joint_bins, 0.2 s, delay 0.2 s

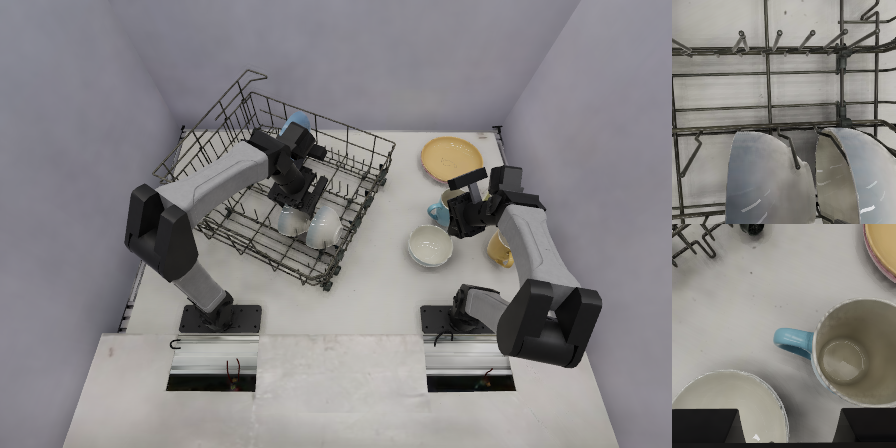R joints -11 61 41 -46 -23 -31, 211 -300 97, 44 31 -84, 45 -89 -9, 18. L joints -35 92 77 -58 4 -8, 245 112 139, 20 -22 -96, -47 -87 10, 74. Camera -191 10 855, 49 0 -87, 0 -100 0

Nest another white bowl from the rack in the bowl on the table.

128 129 133 124 128 128 64 128 129 127 130 128 128 253
